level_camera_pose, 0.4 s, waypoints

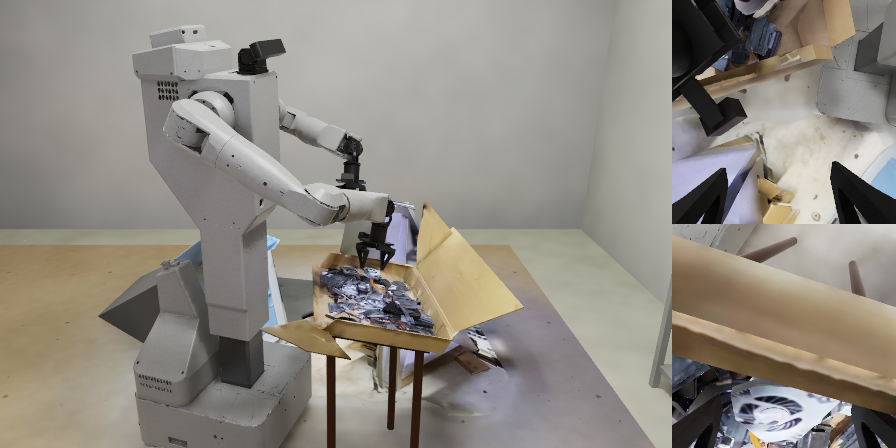R 127 852 1905, -17 96 -23, 89 25 38, 80. L 48 678 2048, -7 91 -40, -99 0 17, 63. Camera 914, 0 34 94, 100 0 0
R532713726483596477589525538080 L512669762493591460401500517063

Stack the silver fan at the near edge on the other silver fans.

R531705726483596477589525538080 L512669762493591460401500517064
